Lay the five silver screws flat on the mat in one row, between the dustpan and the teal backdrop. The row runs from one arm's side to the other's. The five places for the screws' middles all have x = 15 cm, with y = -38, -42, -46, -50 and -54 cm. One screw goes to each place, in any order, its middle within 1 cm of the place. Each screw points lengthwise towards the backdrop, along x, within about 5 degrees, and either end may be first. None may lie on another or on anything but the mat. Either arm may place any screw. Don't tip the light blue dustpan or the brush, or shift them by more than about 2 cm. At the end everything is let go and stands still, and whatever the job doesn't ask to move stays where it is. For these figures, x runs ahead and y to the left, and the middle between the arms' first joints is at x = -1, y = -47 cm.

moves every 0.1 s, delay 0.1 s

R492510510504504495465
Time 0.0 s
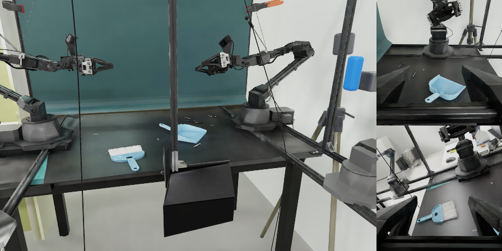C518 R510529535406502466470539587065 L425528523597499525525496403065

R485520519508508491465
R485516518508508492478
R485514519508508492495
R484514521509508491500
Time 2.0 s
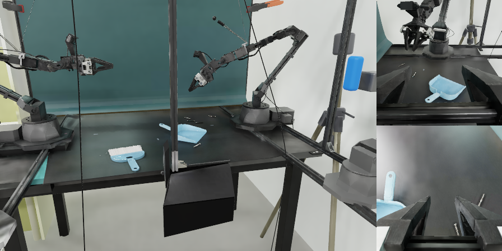C518 R501562574428568513524506597031 L425528523597499525525496403065

R505506526501506489500
R509509528501505487500
R508506525501504490500
R510507525500505489500
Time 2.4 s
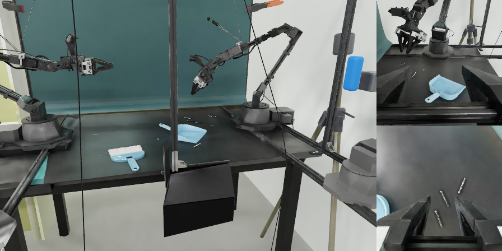C518 R505567583442580518531501595031 L425528523597499525525496403065

R513510525499505487500
R510506522500504489500
R513508523499504489500
R516510524498504487500
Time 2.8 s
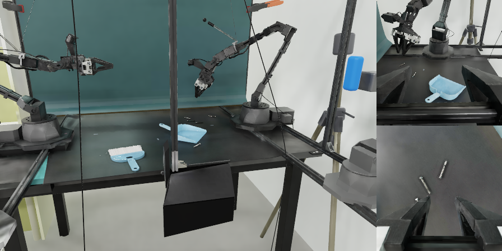C518 R510573591457588519537497593031 L425528523597499525525496403065

R515508521498504489500
R517510520496504489500
R520514520495504489500
R518512518496503490500
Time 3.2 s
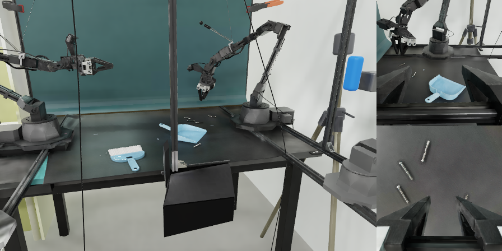C518 R517579597473595516540496591031 L425528523597499525525496403065

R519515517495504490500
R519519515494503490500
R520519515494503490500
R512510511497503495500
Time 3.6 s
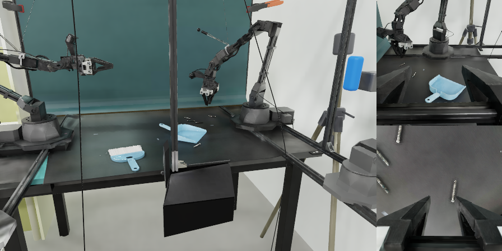C518 R525587602488599509544497590031 L425528523597499525525496403065

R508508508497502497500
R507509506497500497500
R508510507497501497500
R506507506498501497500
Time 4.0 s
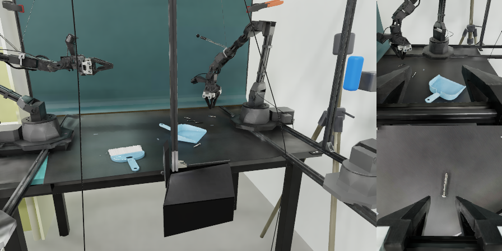C518 R530592604495600504547499588031 L425528523597499525525496403065

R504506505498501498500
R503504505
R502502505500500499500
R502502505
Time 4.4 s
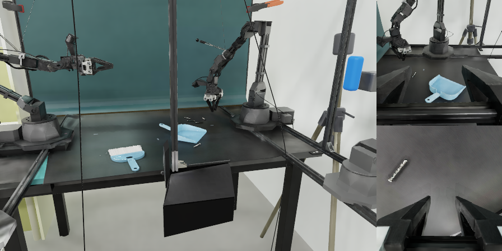C518 R533596605499600501548500588031 L425528523597499525525496403065

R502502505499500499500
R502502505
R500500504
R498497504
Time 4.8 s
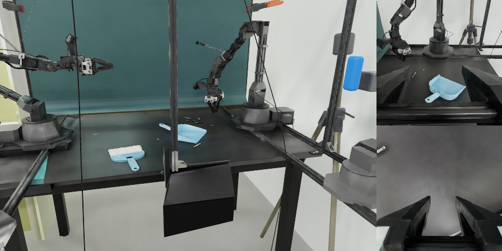C518 R534598605501600499549501587031 L425528523597499525525496403065

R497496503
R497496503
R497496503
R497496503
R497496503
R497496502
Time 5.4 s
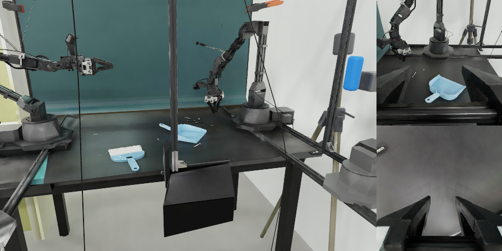C518 R534598606501600499548501587031 L425528523597499525525496403065

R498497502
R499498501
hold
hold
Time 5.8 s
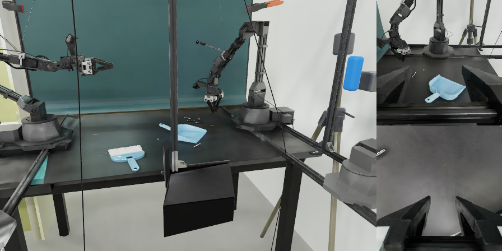C518 R534597606500600499548501588031 L425528523597499525525496403065

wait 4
R496499497500508499500
R492496494500516499500
R486496491500520500500
R483498488500519500500
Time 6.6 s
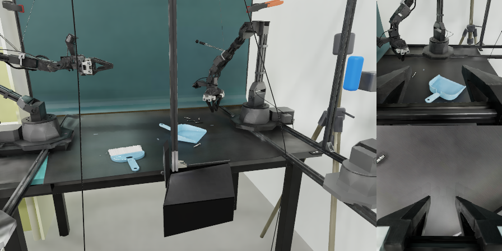C518 R533597606501600499560500580031 L425528523597499525525496403065

R481499487500519500500
R481500487500520500500
R482501487500520500500
R481502487499520500500
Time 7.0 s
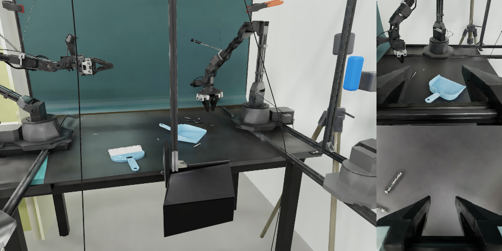C518 R527596602500600500579500561031 L425528523597499525525496403065

R482502487499520499500
R482502487499520499500
R482502487500520499500
R482502487500519499500
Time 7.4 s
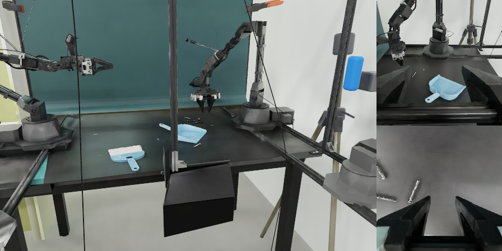C518 R522596599500600499593500538031 L425528523597499525525496403065

R487502491500512499500
R490502492500510499500
R491502493500510500500
R491502492500510499500
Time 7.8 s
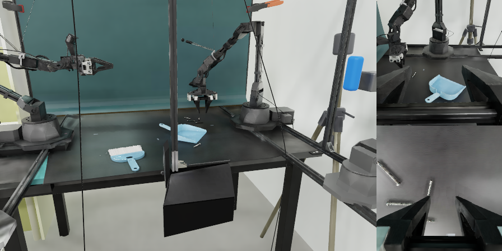C518 R518596596500600499598500520031 L425528523597499525525496403065

R491501493500508500500
R491503493500509499500
R491504494500511499500
R492505494500511499500
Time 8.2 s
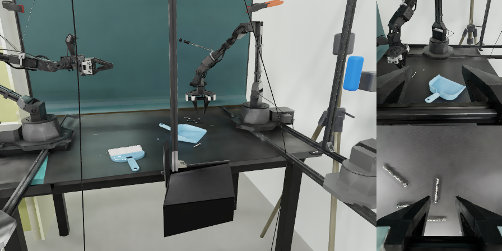C518 R515596594500600499600500507031 L425528523597499525525496403065

R495505494500508499500
R497504496500504499500
R497502498
R498502498
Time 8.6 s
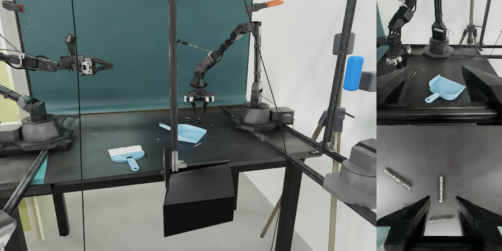C518 R514597593500600499600500497031 L425528523597499525525496403065

R499502498
R499502498
R499501498
R499501499
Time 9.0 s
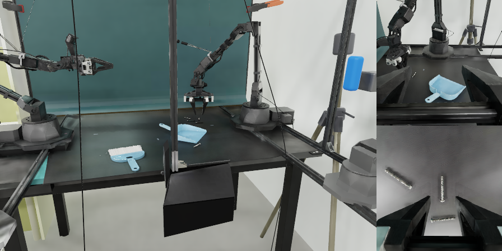C518 R514597593501600499600499497031 L425528523597499525525496403065

hold
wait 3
R501504500
R501507499
R502510499500499501500
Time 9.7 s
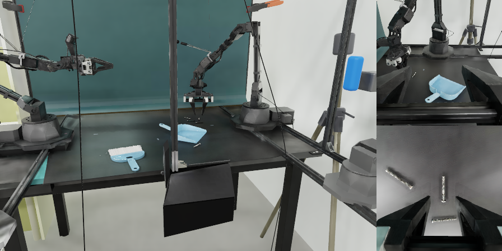C518 R513598593500600499600500497031 L425528523597499525525496403065

R503512498
R505509497
R506509497
R506510497
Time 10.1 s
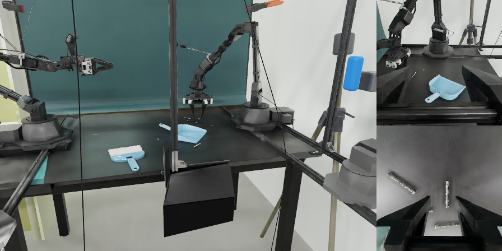C518 R512600593498600500600502497031 L425528523597499525525496403065

R506509497
R506508497
R506508497
R505508498
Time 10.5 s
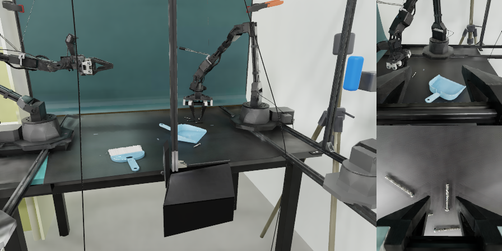C518 R512602593498600500600502497031 L425528523597499525525496403065

R506508497
R507506497
R507505497
R506504497
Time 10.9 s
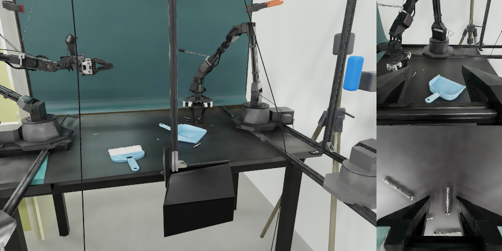C518 R512604593498600500600502497031 L425528523597499525525496403065

R506503497
R506503497
R505502498
R505502497
R505502498
R506503498
R505502498
R505501497499500498482
R505500498499500498482
R505500498499500498482
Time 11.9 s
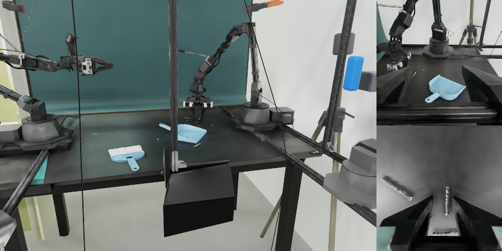C518 R512604593499600500600501498019 L425528523597499525525496403065

R503500498500500499491
R503500498
R503500499
R503495498
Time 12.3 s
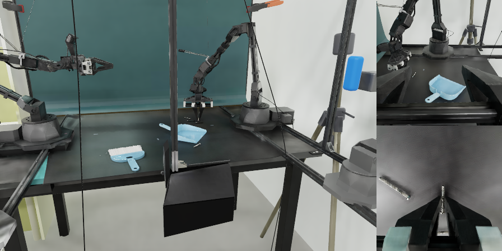C518 R513604593500600500600500498003 L425528523597499525525496403065

R503488499
R502482499
R500479500
R498484501
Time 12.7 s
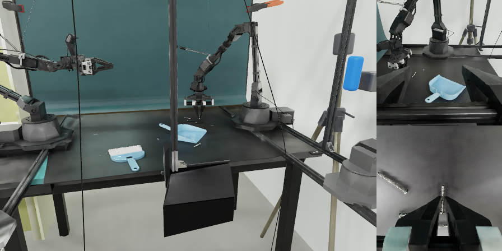C518 R514601592501600499600499498003 L425528523597499525525496403065

R495490503
R495494503
R495495503
R495495503
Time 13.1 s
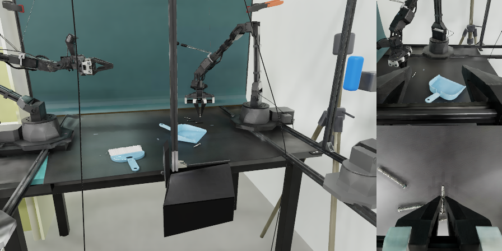C518 R515599592502600499600498498003 L425528523597499525525496403065

R495495503
R496497502
R497498501
R499499501
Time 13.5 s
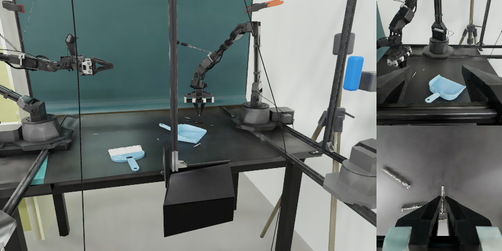C518 R514598592501600499600499498003 L425528523597499525525496403065

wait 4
R490497496499499500500
R480494491499497500500
R469496486499495500500
R464500482500495500500
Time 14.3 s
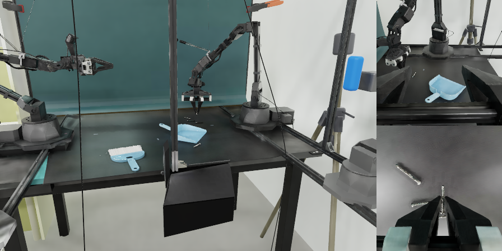C518 R509595591499600500600501500003 L425528523597499525525496403065

R470503484500496499500
R469503484499495499500
R467504485499495499500
R470504487500496499500
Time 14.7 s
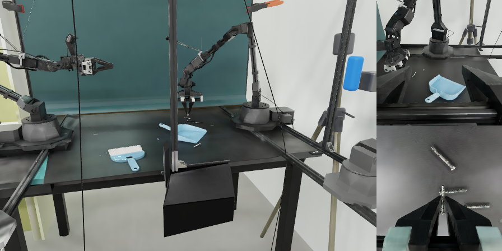C518 R497595586499600499600501505003 L425528523597499525525496403065

R468503485500495499500
R467504484500495499500
R471504486500495499500
R474505488500496499500
